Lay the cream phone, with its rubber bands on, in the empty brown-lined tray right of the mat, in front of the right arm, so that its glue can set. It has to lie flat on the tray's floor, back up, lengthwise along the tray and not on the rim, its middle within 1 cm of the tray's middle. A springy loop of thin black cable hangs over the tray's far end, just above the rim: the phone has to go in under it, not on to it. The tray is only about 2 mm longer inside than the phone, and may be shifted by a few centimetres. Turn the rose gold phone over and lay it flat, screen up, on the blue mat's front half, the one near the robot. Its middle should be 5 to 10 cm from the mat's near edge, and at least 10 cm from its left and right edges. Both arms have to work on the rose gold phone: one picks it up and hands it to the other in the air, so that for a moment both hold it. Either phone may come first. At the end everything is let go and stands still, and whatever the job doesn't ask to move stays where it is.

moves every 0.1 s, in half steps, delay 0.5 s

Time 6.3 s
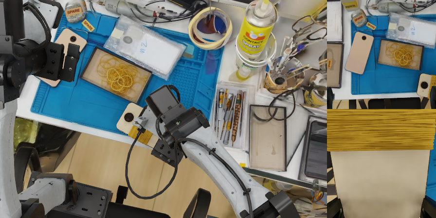C578 R509751280493600502558502582075 L445693321515586549596500471098

R630490440513586493490
R627494444512578491490
R614498460510556491490
R600500471508536492490
R576498493505514493490
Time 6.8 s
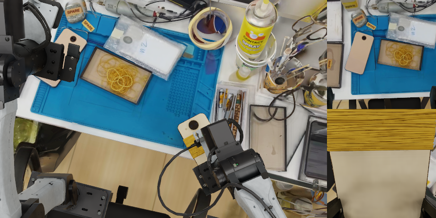C578 R537749262499600504594499535075 L445693321515586549596500471098

R557494506501498496490
R536490523502492498490
R523484530502492498490
R515478531509494496490
R515470531513498495490
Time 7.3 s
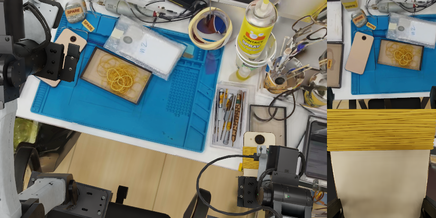C578 R559750252504600506599497490075 L445693321515586549596500471098

R515468529515500494490
R514468527515502494490
R514470526515502494490
R514470526515504494490
R514470526515504494490
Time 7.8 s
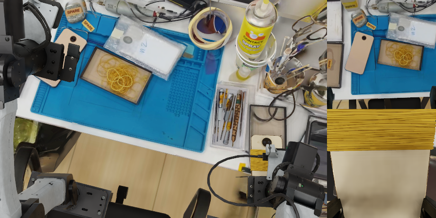C578 R562753253502600499600498495075 L445693321515586549596500471098

R514470526515504494490
R514470526515504494490
R514470526515504494490
R511474522513502495490
R507484513507502496490
R503492505
R503496503
R503496503
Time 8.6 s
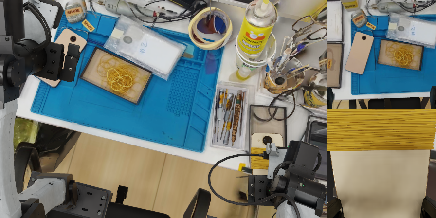C578 R562751254503600502600497495075 L445693321515586549596500471098

R503496503
R503496503
R503496503
R502496502
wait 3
R504508501496500501490
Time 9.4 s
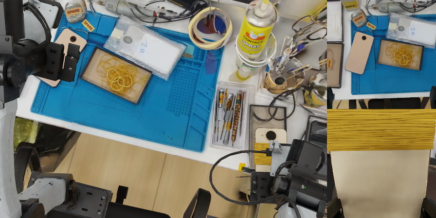C578 R563749256504600505600496494075 L445693321515586549596500471098

R505518505490500502490
R508530506485500506490
R507538505479500507490
R506534507483500506490
R502530510485498506490
R502520518492498502490
R501516524
R499512531500498500490
